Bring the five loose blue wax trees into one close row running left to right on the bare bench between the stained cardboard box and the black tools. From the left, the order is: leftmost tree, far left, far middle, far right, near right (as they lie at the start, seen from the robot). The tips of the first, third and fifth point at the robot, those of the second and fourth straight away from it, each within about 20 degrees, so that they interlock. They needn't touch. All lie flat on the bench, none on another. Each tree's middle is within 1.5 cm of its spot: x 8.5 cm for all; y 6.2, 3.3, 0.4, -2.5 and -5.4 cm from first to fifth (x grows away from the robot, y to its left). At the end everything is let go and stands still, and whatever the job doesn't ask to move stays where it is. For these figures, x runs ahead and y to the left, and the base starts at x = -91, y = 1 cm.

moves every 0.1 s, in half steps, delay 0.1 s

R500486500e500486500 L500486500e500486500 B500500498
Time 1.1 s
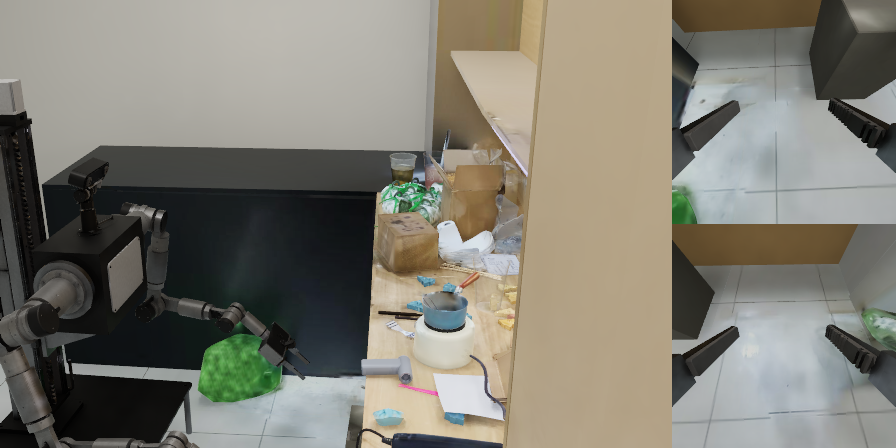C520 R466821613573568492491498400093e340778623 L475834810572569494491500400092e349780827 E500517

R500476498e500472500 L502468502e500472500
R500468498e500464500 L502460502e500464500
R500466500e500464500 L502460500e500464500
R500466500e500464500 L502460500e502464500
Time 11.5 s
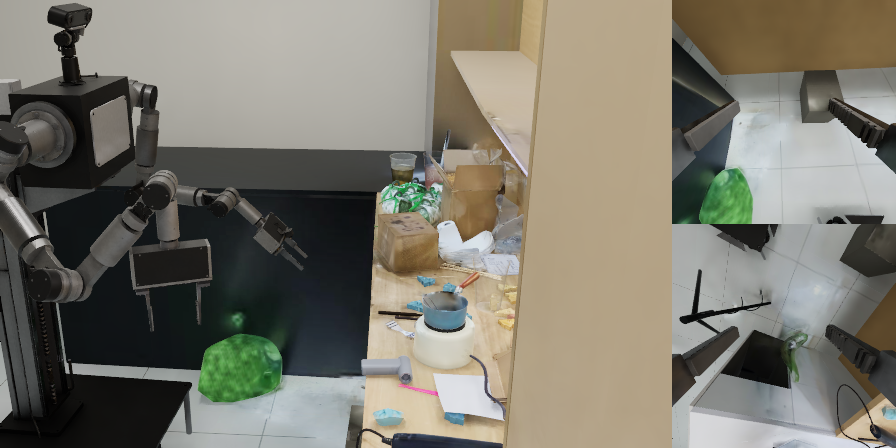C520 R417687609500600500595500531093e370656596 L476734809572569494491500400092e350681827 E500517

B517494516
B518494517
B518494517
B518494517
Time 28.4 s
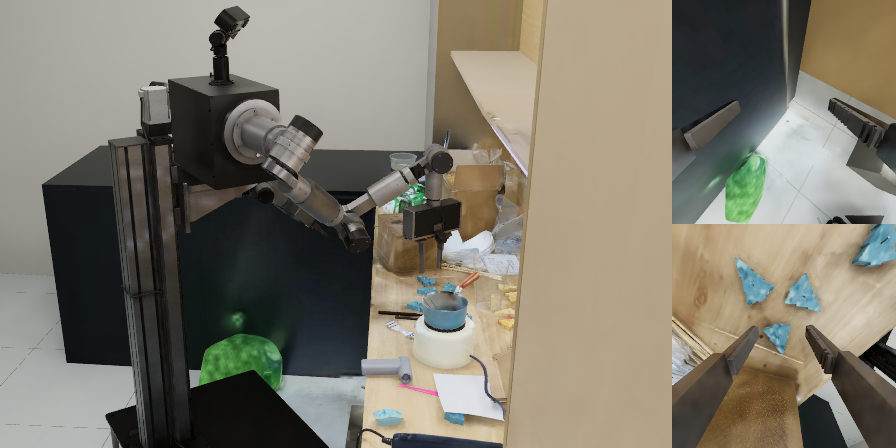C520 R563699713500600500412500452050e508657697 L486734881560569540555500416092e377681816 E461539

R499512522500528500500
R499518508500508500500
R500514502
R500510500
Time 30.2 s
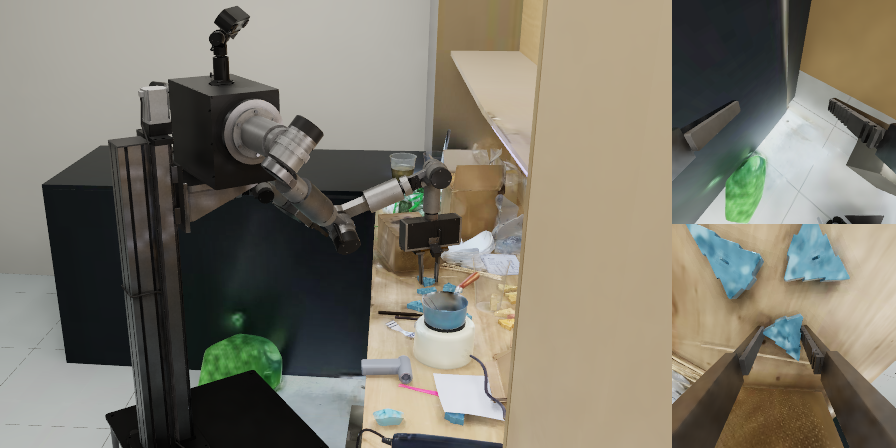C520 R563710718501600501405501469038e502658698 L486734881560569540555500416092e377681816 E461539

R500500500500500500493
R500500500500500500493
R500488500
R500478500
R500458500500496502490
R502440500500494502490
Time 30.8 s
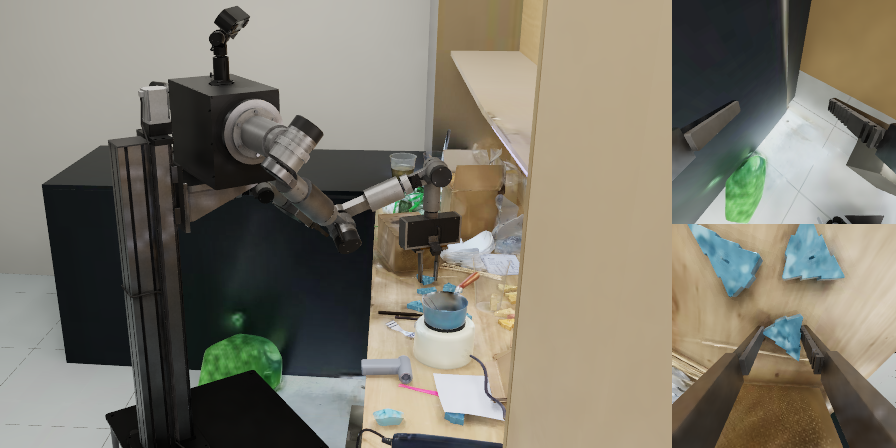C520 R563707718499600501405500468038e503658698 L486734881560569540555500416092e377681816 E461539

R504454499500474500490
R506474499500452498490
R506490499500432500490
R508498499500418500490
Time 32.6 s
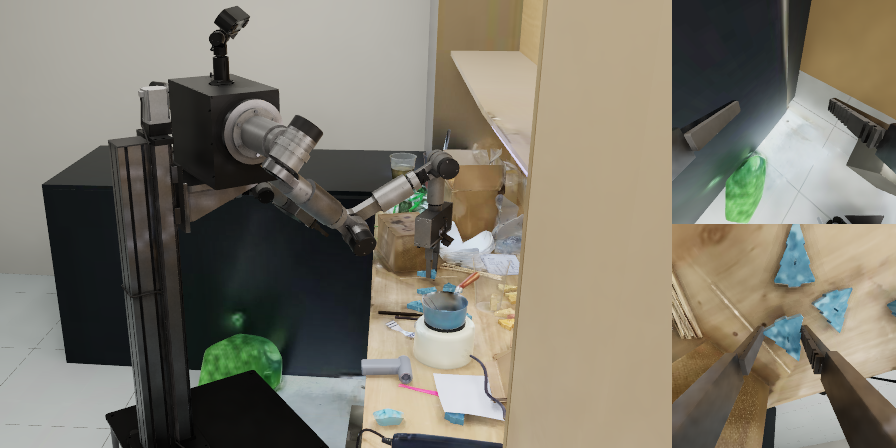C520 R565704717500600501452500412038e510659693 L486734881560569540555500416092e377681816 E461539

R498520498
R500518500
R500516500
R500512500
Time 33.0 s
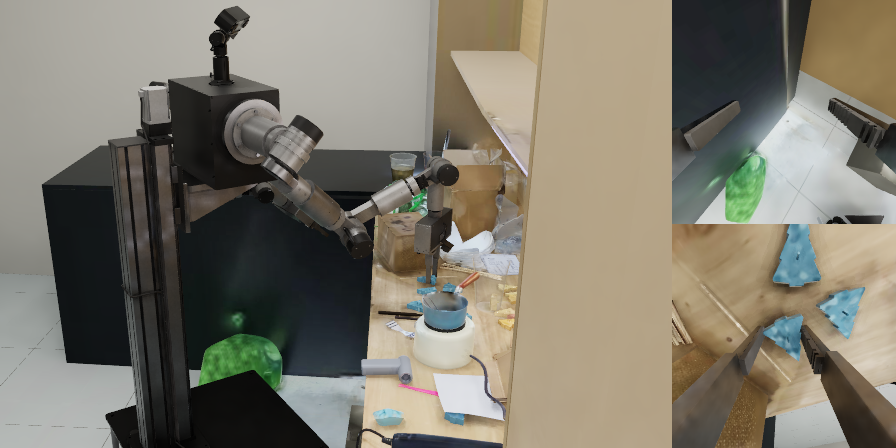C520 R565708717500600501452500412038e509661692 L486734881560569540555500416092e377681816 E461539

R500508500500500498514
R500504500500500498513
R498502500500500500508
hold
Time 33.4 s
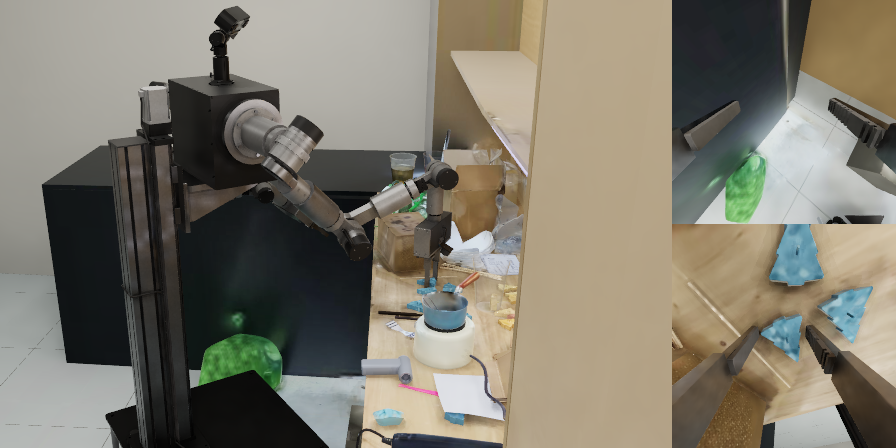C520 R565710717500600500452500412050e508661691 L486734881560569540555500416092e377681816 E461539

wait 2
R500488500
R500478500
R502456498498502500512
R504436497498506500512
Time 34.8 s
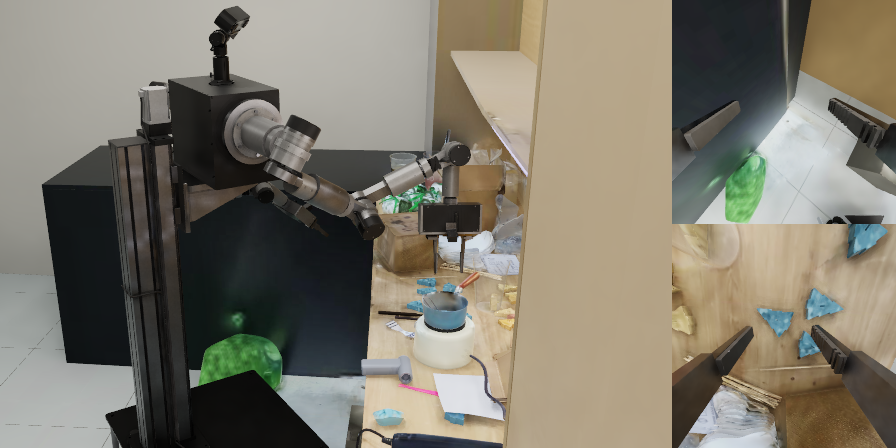C520 R576699708500599483400500501062e517649699 L486734881560569540555500416092e377681816 E461539

R513512488494532501500
R505518491498510500500
R499514494
R499508496
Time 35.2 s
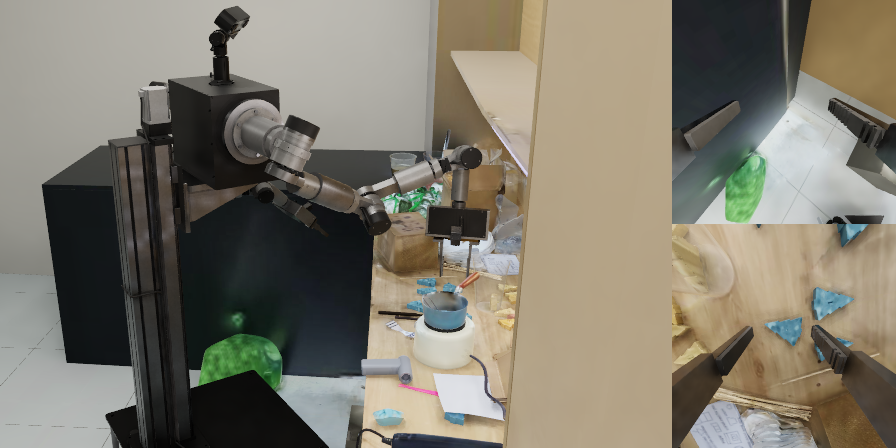C520 R578701706496598480403500523062e521646699 L486734881560569540555500416092e377681816 E461539

hold
hold
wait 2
R498508500
R498516498
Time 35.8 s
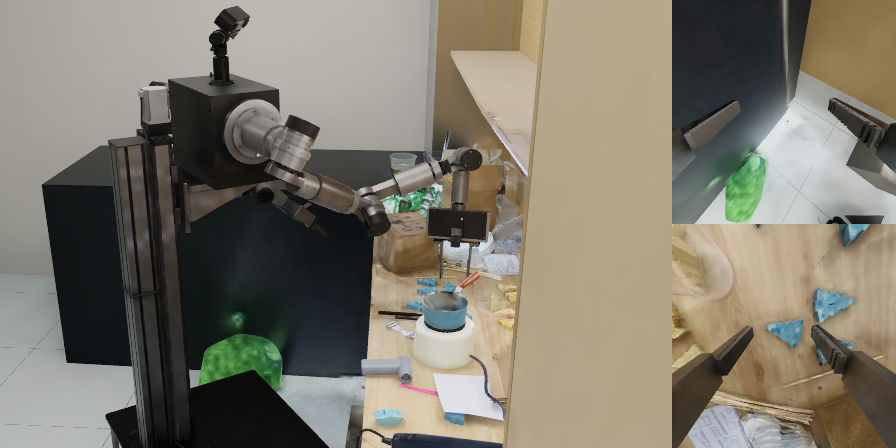C520 R578702705496598479403501523062e520647698 L486734881560569540555500416092e377681816 E461539

R497526496
R495534495
R497528496
R500520500
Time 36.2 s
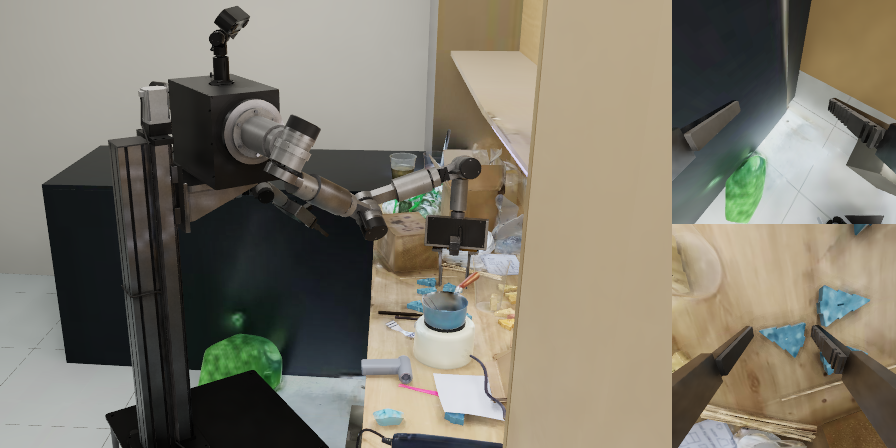C520 R578708705496598479403500523062e519649697 L486734881560569540555500416092e377681816 E461539

R500510500502500500479
R500504500502500502479
R498502500500500502488
R500498500500500500492
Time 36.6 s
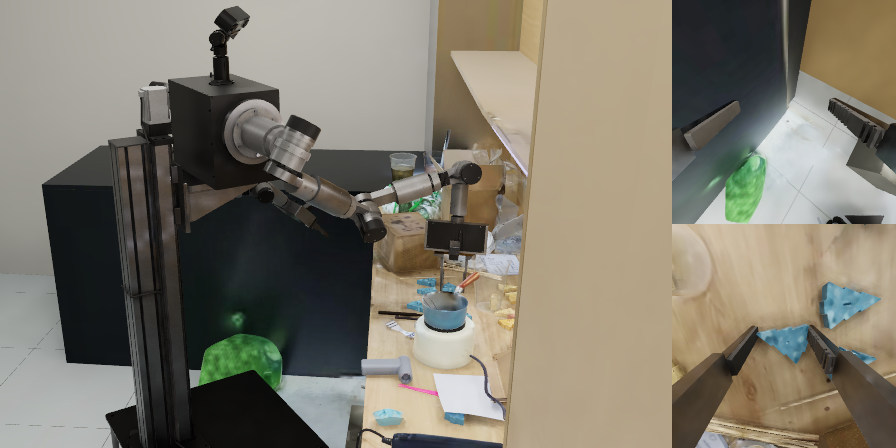C520 R578710705495598480403500523051e519650697 L486734881560569540555500416092e377681816 E461539

R500498500500500500492
R500500500500500500492
R500490500
R500478500
R497458506500496498490
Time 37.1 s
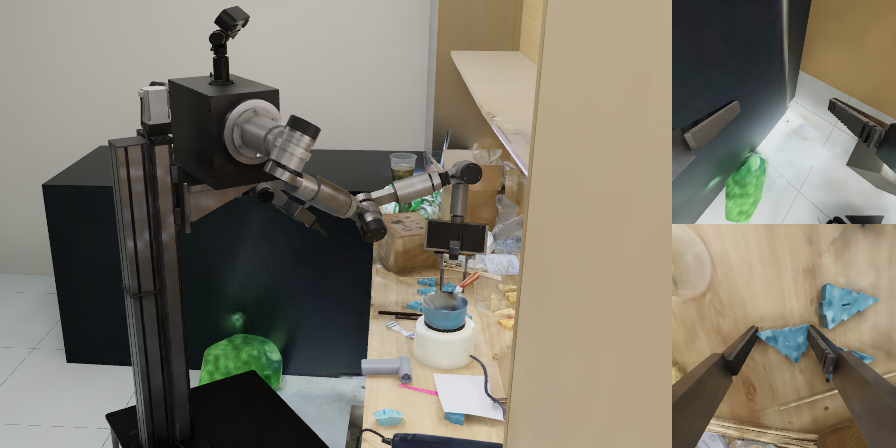C520 R577710705495598480403499523051e519650697 L486734881560569540555500416092e377681816 E461539

R495440511500494498490
R468456514500476500490
R442478516500458500490
R429498514498454500490
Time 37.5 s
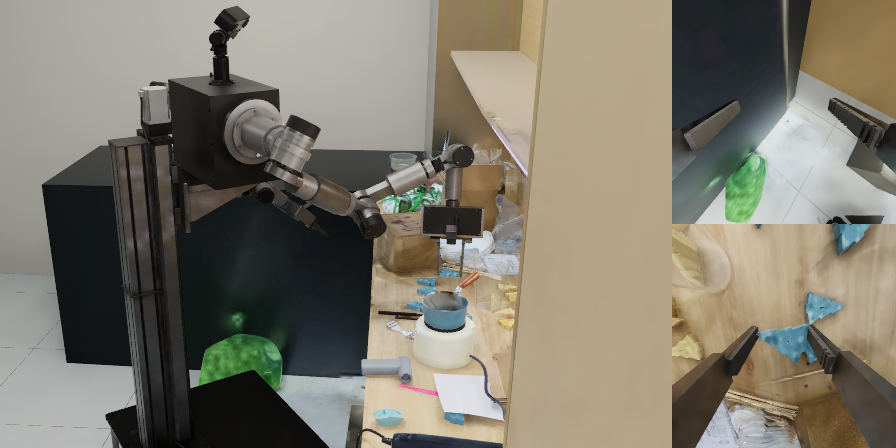C520 R573700707499598480400501510050e516650699 L486734881560569540555500416092e377681816 E461539

R433506511500454500490
R458514506500472500490
R484520498500492500490
R495516497
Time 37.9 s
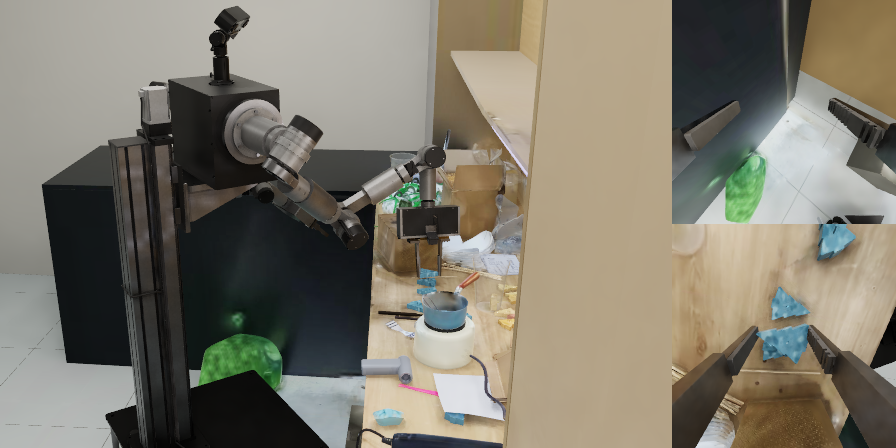C520 R562702709503598480401500484050e505657699 L486734881560569540555500416092e377681816 E461539

R498510498
hold
hold
hold
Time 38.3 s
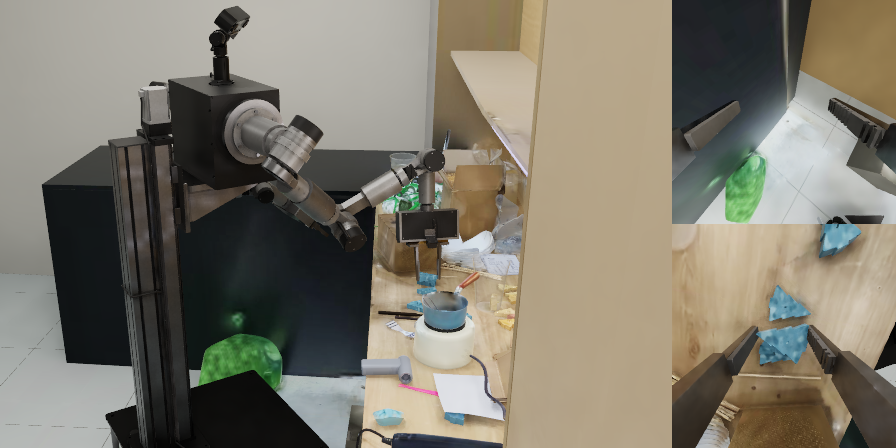C520 R562704708504598480401500483050e504658698 L486734881560569540555500416092e377681816 E461539

hold
R502504498
R503508495
R503514494
R503518494
R501518496
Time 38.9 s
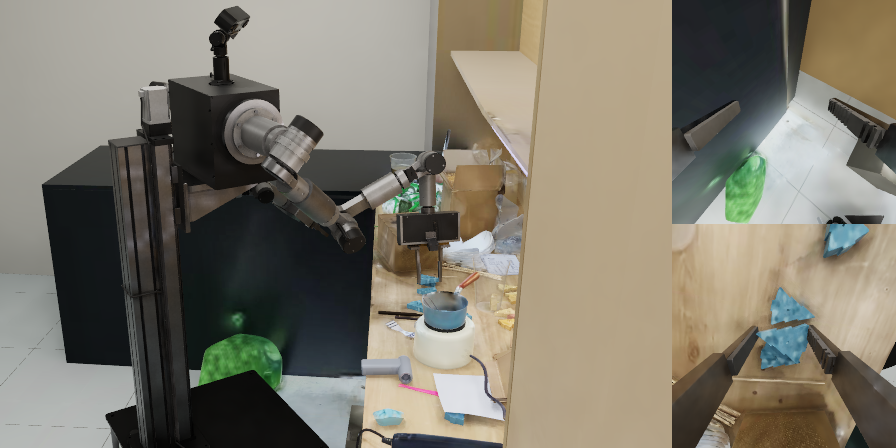C520 R563706707504598480401501484050e503659697 L486734881560569540555500416092e377681816 E461539

R500516498
R500514498
R500512498
R500506500500500502514
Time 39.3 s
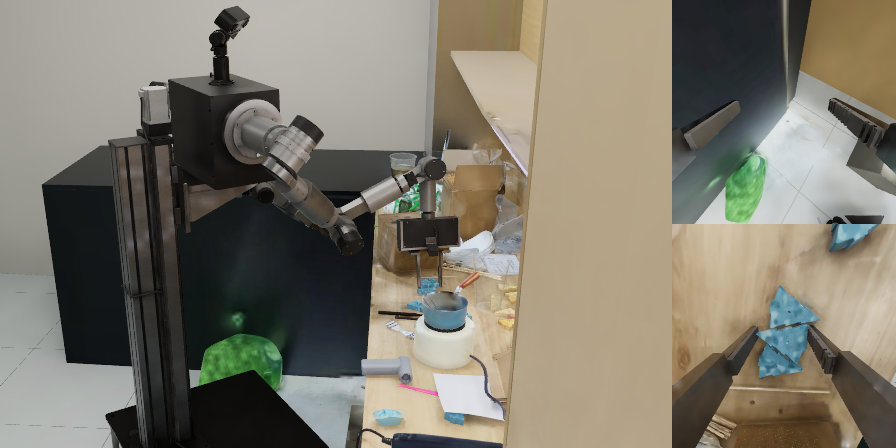C520 R563709707504598480401501484050e503660697 L486734881560569540555500416092e377681816 E461539

R500504500500500502512
R500502500500500500507
hold
hold
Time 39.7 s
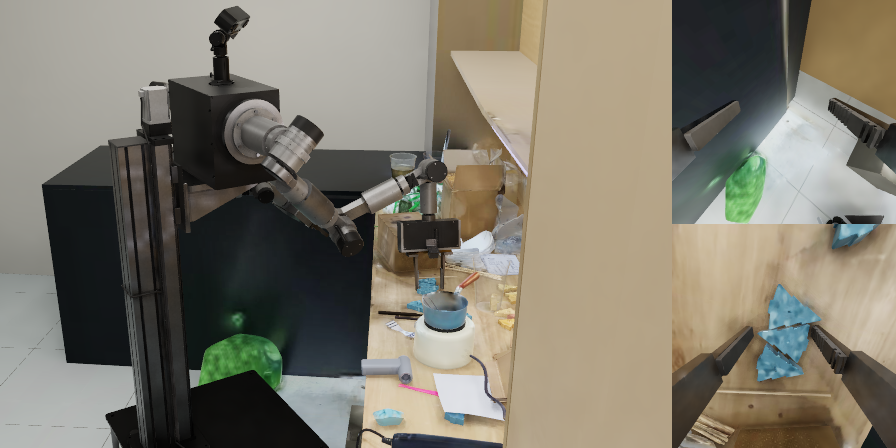C520 R563710707503598480401500484062e503660696 L486734881560569540555500416092e377681816 E461539

hold
R500488500
R500478500
R497456494502506500500
R496438488506514501500
R501452460514532500500
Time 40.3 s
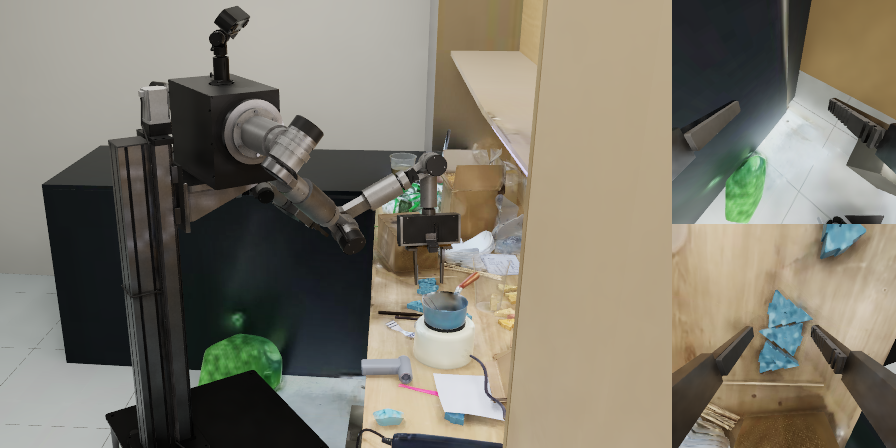C520 R562704706502598481401500487062e504659697 L486734881560569540555500416092e377681816 E461539

R502472429518548500500
R516490407514558498500
R531498399508562499500
R551500394502562500500
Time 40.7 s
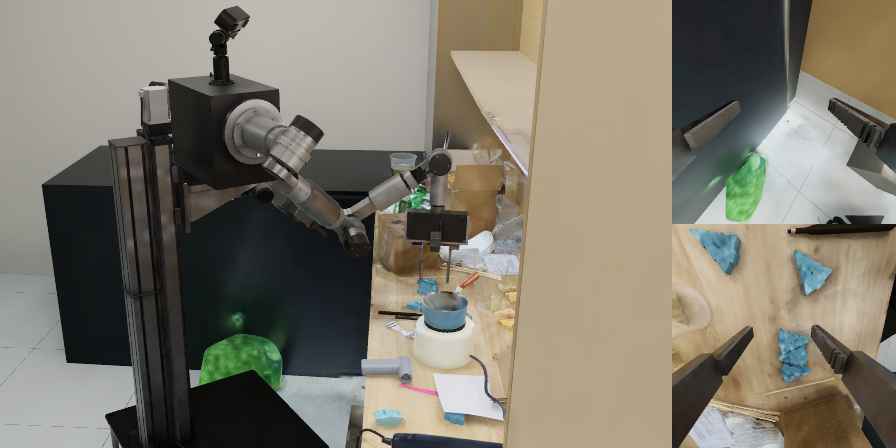C520 R565699692498600491403500523062e511659693 L486734881560569540555500417092e376681816 E461539

R567498394498562500500
R561500415496548503500
R552502435496536503500
R527512464498520500500
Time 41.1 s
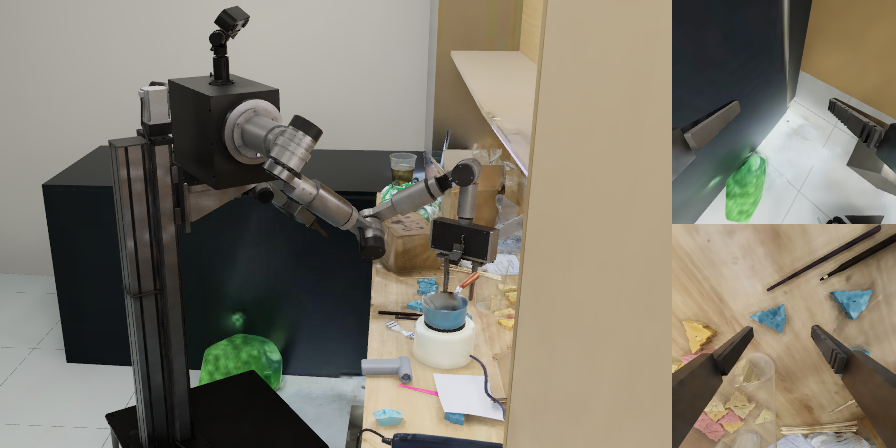C520 R577699672494599492420500559062e522656685 L486734881560569540555500417092e376680816 E461539

R510518485500506500500
R499516496
R500510500
hold
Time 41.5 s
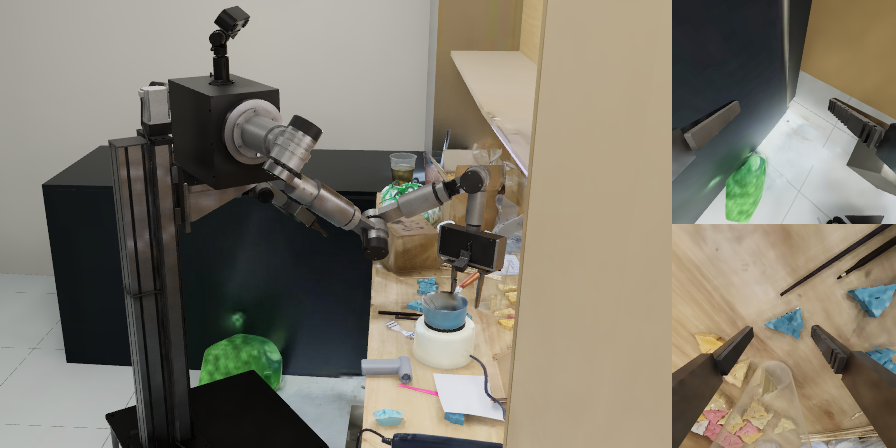C520 R579702668493599492423500564062e524656683 L486734881560569540555500417092e376680816 E461539

hold
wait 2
R498506498
R496514499500502498500
R496526499
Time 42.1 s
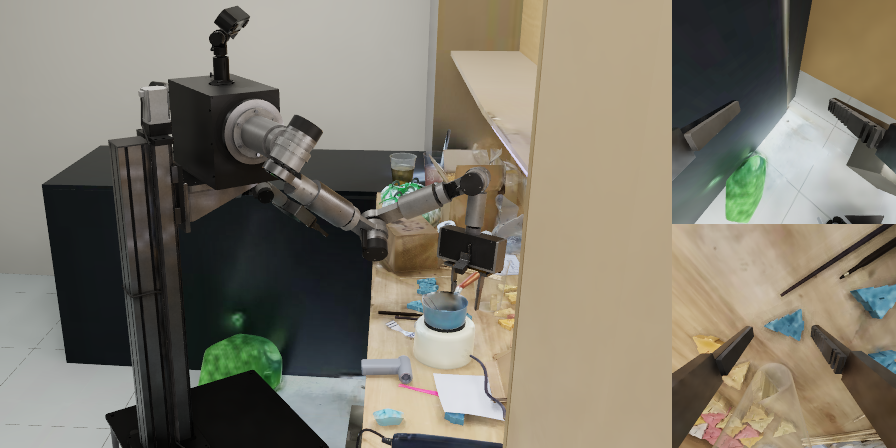C520 R579703668493599492423500564062e524656683 L486734881560569540555500417092e376680816 E461539

R496534501
R498528500
R500520500
R500510500502500500480
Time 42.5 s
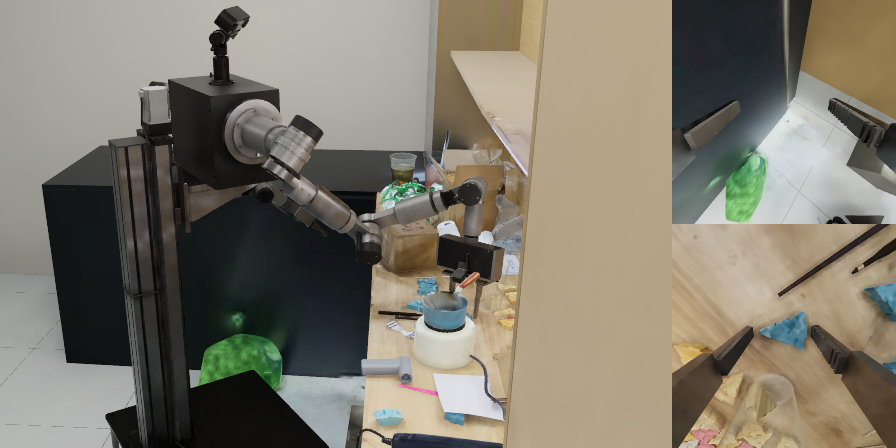C520 R579708668494599491424501565062e521658683 L486734881560569540555500417092e376680816 E461539

R498504500502500500480
R500500500500500500489
R500500500500500500492
R500498500500500500492
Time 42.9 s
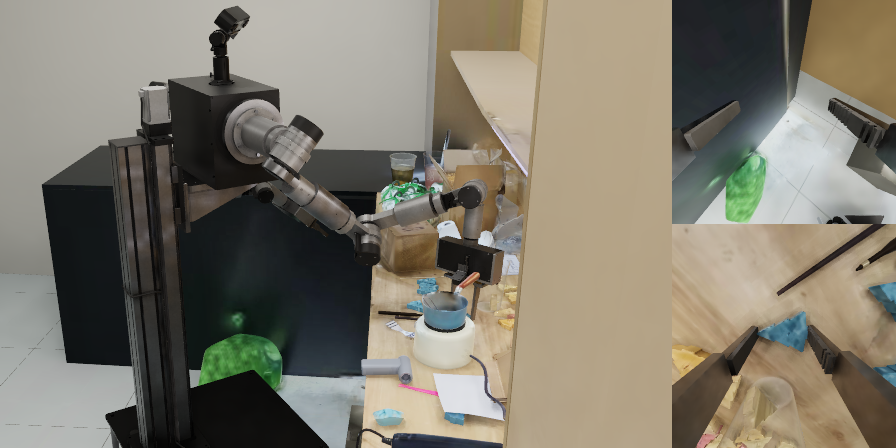C520 R579710668494600492424501565051e521659682 L486734881560569540555500417092e376680816 E461539

R500498500500500500492
R500490500
R500480500
R499458504500498502490
R499438510500496500490
R483452537500478500490
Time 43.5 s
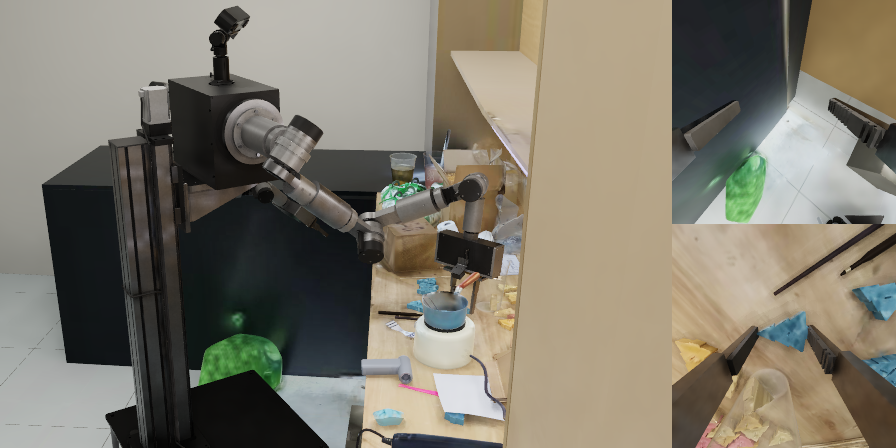C520 R578704669493600493423499564051e521658684 L486734881560569540555500417092e376680816 E461539

R462474560500460500490
R441490585500444500490
R429498602500434500490
R437504587500444502490
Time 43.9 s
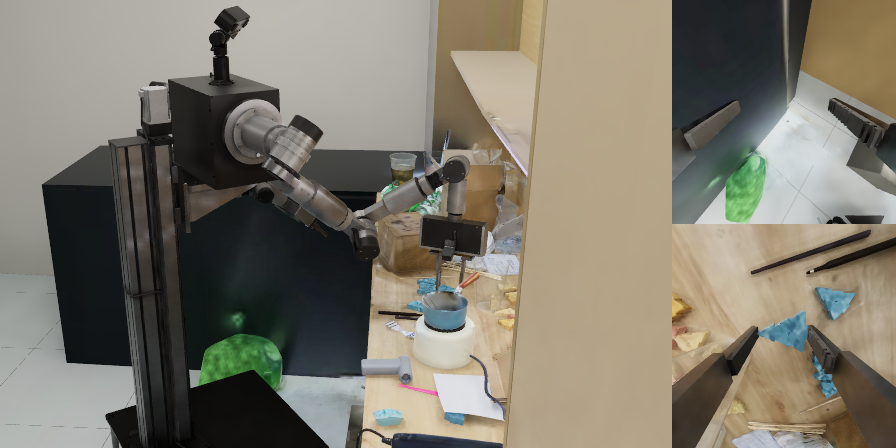C520 R569699683497599490406500535051e516659688 L486734881560569540555500416092e376680816 E461539

R451506567500458500490
R473514536500476500490
R489520511500490500490
R498516500
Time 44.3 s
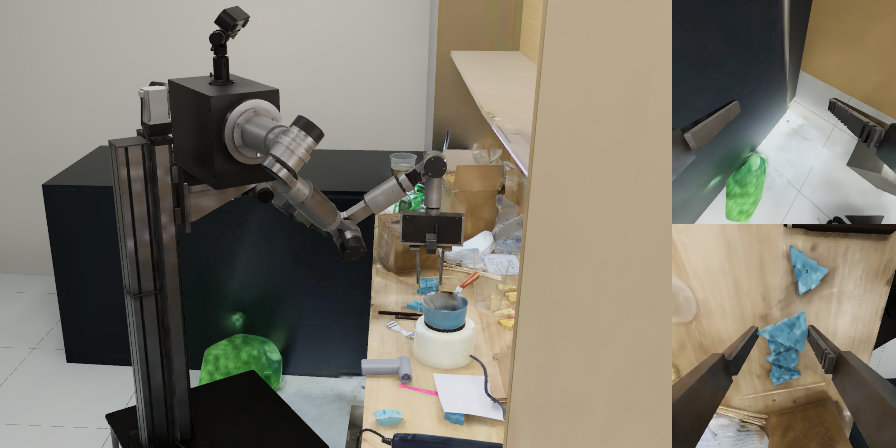C520 R561701695499600490400500510051e506661693 L486734881560569540555500417092e376680816 E461539

R498510500
hold
hold
hold
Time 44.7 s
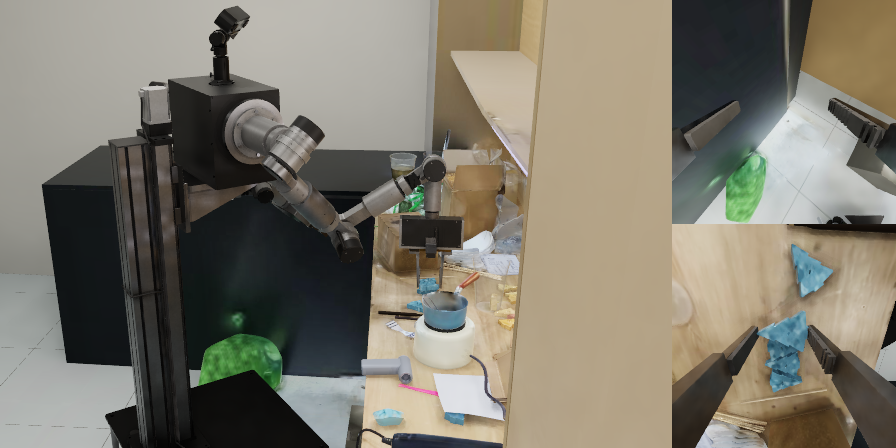C520 R561703694500599490400501509051e505662692 L486734881560569540555500417092e376680816 E461539

hold
R500502498
R500506498
R499516496
R499522496500502500490
R498520498
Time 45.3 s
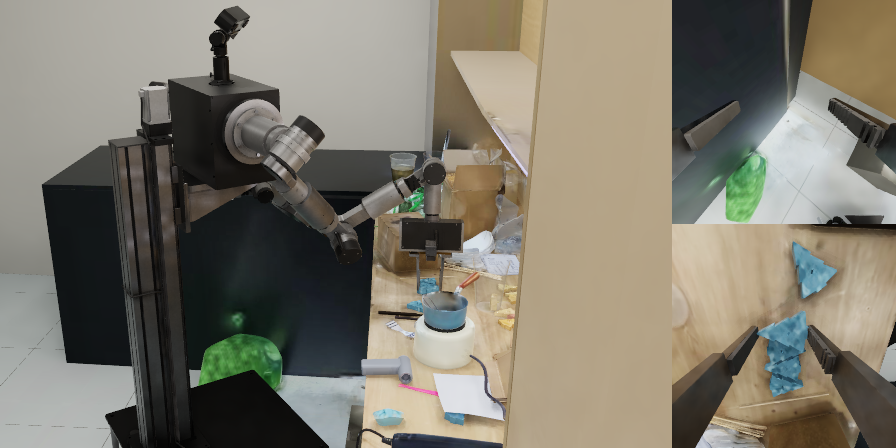C520 R561704694500599490400501509051e504663692 L486734881560569540555500417092e376680816 E461539

R500518500
R500514502
R501512504
R501508504500500500514
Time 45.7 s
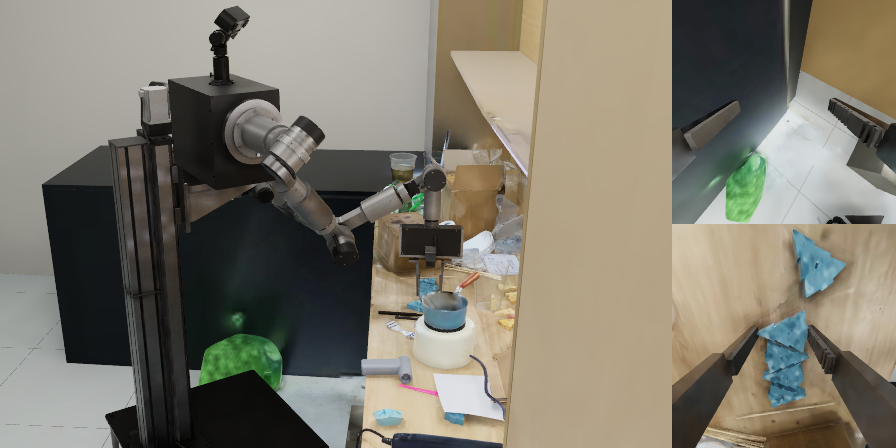C520 R561709694500599490401501510051e502664691 L486734881560569540555500417092e376680816 E461539

R500504502498500500512
R500500500500500500507
hold
hold
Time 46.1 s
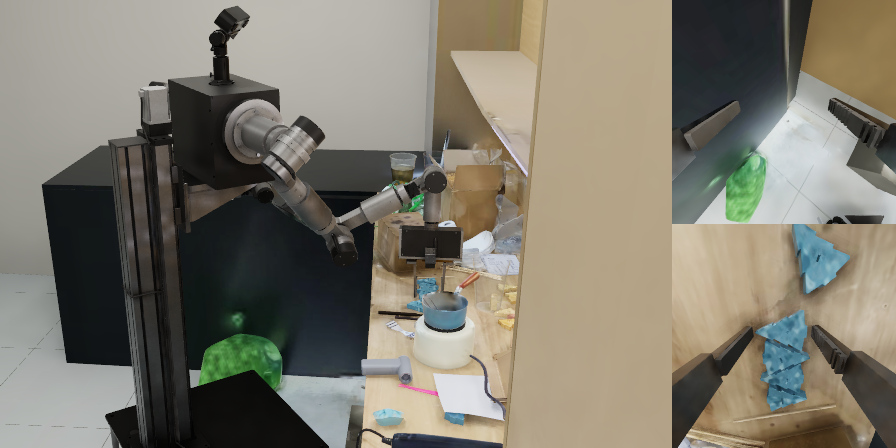C520 R561710695499599490401500510062e502664691 L486734881560569540555500417092e376680816 E461539

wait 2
R500490500
R500480500
R498458500500488502500
R498438500500474502500
R497452490502446500500
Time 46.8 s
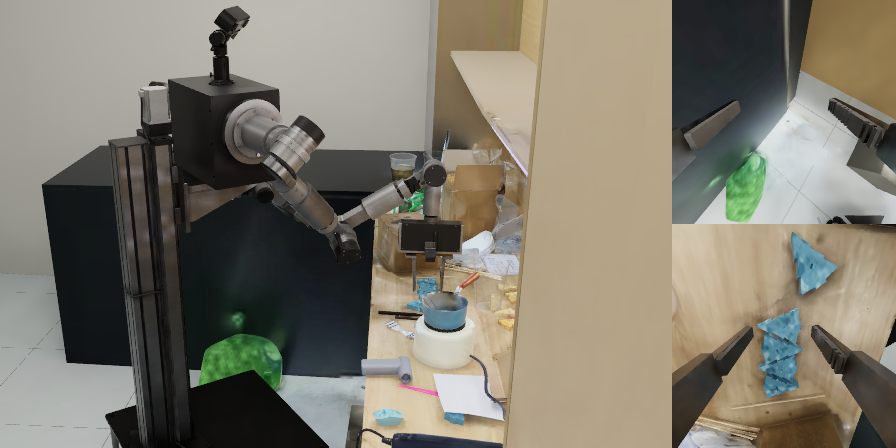C520 R560704695498600490400499503062e504664691 L486734881560569540555500417092e376680816 E461539

R493474481504420499500
R488490473504406501500
R488498471504400501500
R486500470504398503500
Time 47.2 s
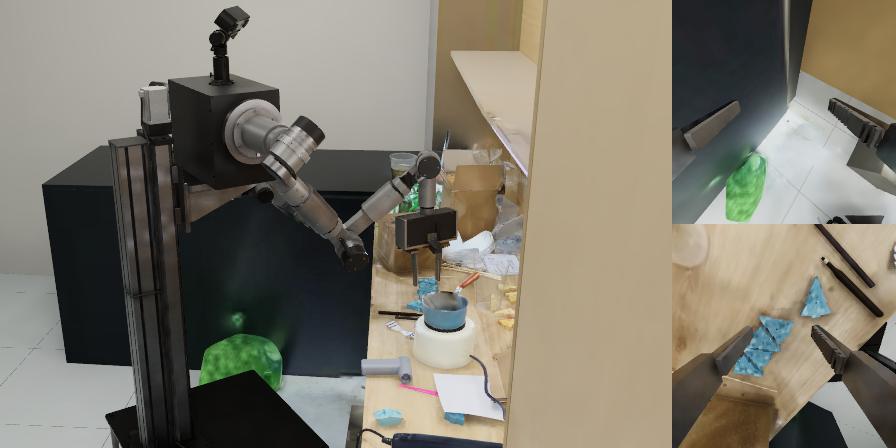C520 R559698692503600493412499452062e507666684 L486734881560569540555500417092e376680816 E461539

R486500470503398504500
R488500469501398504500
R488500469501396506500
R486500470501398506500
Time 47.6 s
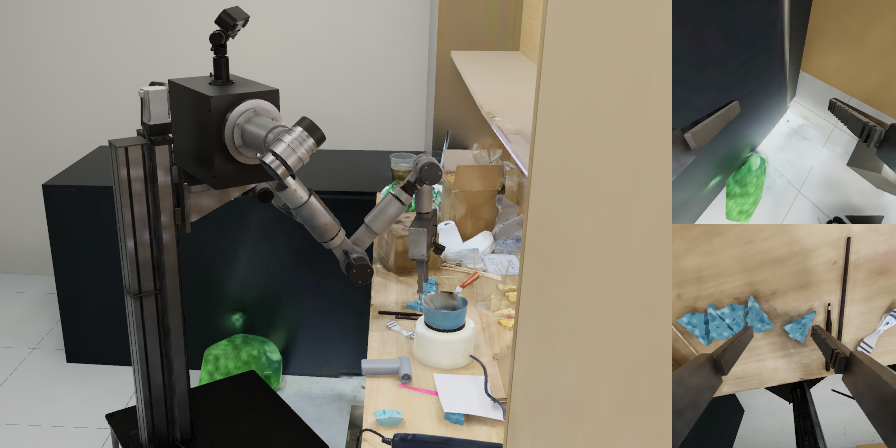C520 R556698685503600499482500402062e511671668 L486734881560569540555500417092e376680816 E461539

R486498472501400504500e516502441
R491502477499422504500e510500456
R493506481498442502500
R494514489498468502500
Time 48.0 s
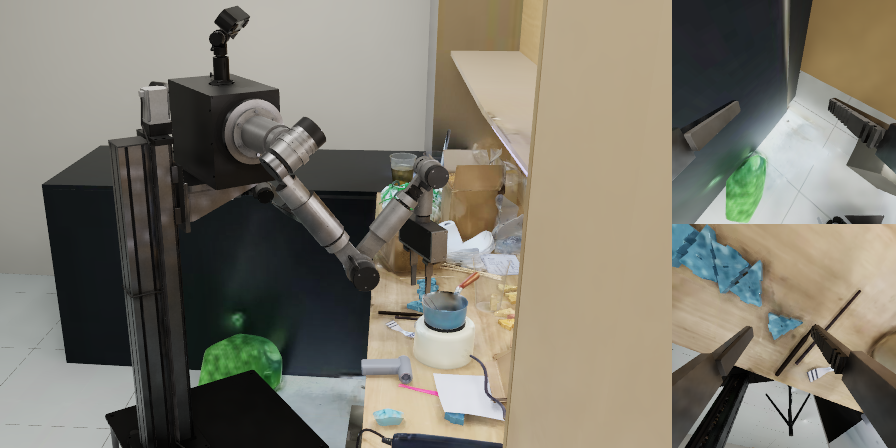C520 R554698680501600501542500409062e514672658 L486734881560569540555500417092e376680816 E461539

R497520496500490500500
R500516500
R500510498
hold
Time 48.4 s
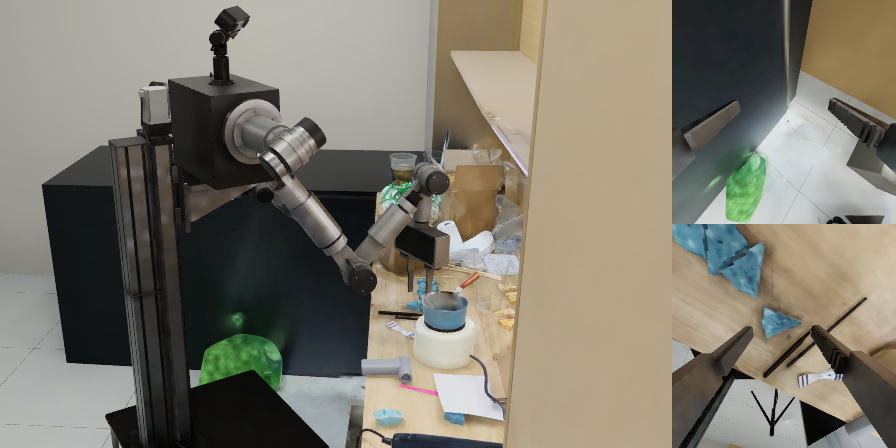C520 R553702678500600500555500416062e512673653 L486734881560569540555500417092e376680816 E461539

hold
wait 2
R500508502
R498516502
R498526500
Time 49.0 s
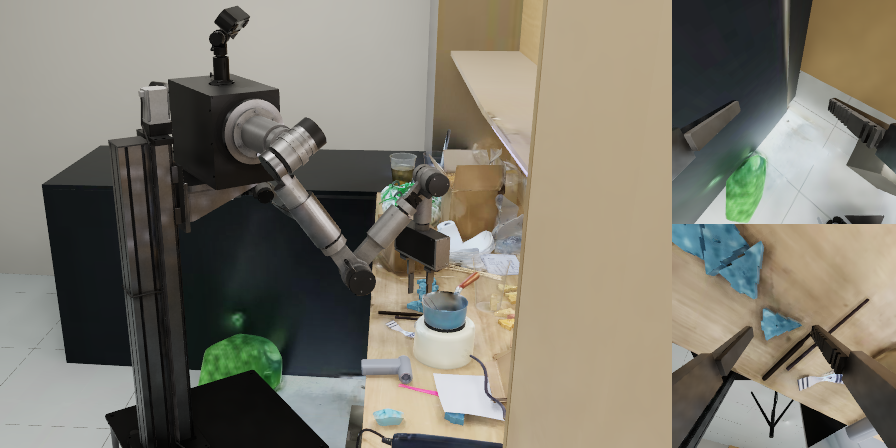C520 R553703679500600500555500416062e511673653 L486734881560569540555500417092e376680816 E461539

R498534500
R498528500
R498518500
R500510500500502500480
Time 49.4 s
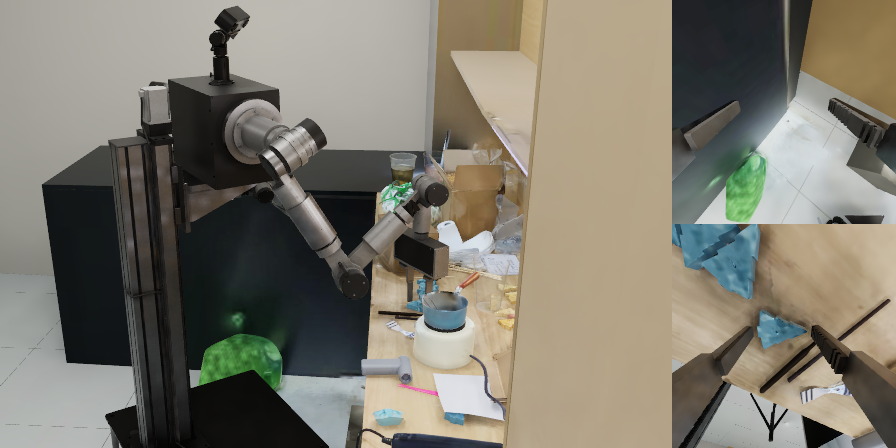C520 R553709679500600500555500417062e508675652 L486734881560569540555500417092e376680816 E461539

R500504500500502500480
R500500500500500500489
R500500500500500500492
R500500500500500500492
